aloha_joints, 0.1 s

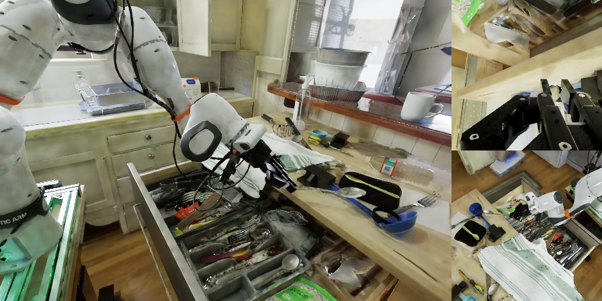R joints 33 40 -46 -127 17 198 25, 672 -222 52, 59 -50 -63, 64 77 0, 19. Camera 273 -598 417, 40 80 -45, 90 -43 4
[0.577, 0.697, -0.808, -2.217, 0.303, 3.457, 0.443, 0.21]

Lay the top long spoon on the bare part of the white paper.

[0.462, 0.654, -0.773, -2.069, 0.247, 3.298, 0.387, 0.00]
